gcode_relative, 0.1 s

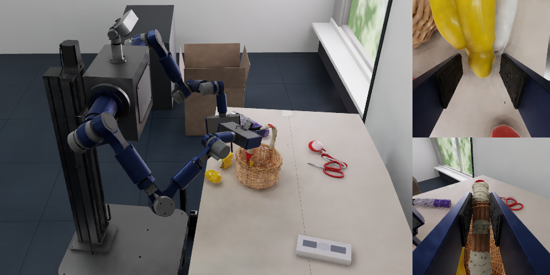R 547 19 252, 61 73 -30, 77 -64 0, 19. L 409 147 40, 14 -30 -94, -99 -3 -13, 43. Camera 504 -1558 1290, -9 82 -56, 99 11 0

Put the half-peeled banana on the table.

T1 G91 G1 X0.0 Y0.0 Z0.0 A0.0 B0.0 C0.0 S0.0
T2 G91 G1 X-3.4 Y2.4 Z11.2 A-0.1 B0.2 C-0.1 S43.0
